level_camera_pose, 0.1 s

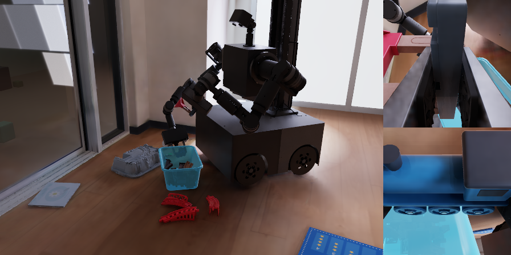R -72 887 1967, 30 73 -61, 93 -10 34, 66. L 19 514 1710, -6 55 84, 79 54 -30, 11. Camera 950, 0 34 94, 100 0 0
R482722742530573439593490534066 L505629678494555584579554470011

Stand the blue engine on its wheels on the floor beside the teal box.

R483722742531573439593462501061 L505629678494555584578554470000
